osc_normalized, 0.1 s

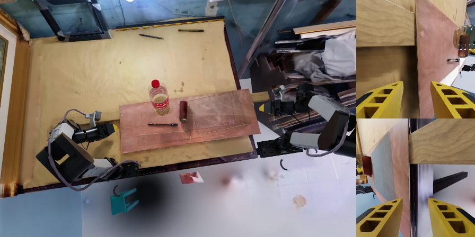R 190 -343 48, 24 73 -63, -2 -65 -76, 34. L 199 394 50, 24 -75 -62, -1 -64 77, 35. Camera -32 111 974, 25 -3 -97, -15 -99 0

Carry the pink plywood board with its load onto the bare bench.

[0.009, 0.040, -0.026, 0.000, 0.000, 0.000, 0.28, 0.011, -0.027, -0.024, -0.004, -0.003, 0.000, 0.29]
